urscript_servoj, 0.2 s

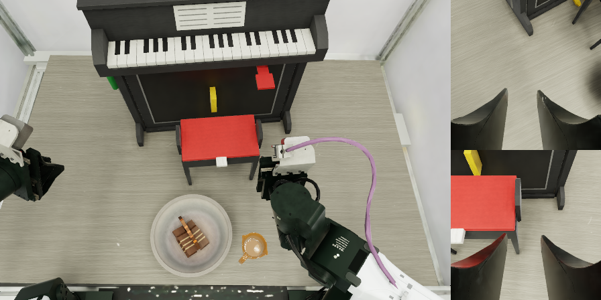R joints 50 53 39 -5 43 13, 274 -151 232, 97 9 -24, 9 -100 0, 40. L joints 16 49 56 -43 34 23, 258 289 248, 79 -36 -50, -42 -91 0, 35. Camera 12 -44 826, 43 -2 -90, 0 -100 2
servoj([0.8745, 0.9234, 0.6806, -0.0856, 0.7560, 0.2212]) # right
rq_move(137) # right
servoj([0.2716, 0.8611, 0.9689, -0.7485, 0.5965, 0.3984]) # left
rq_move(152) # left

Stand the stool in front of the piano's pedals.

servoj([0.8738, 0.9266, 0.6768, -0.0859, 0.7540, 0.2207]) # right
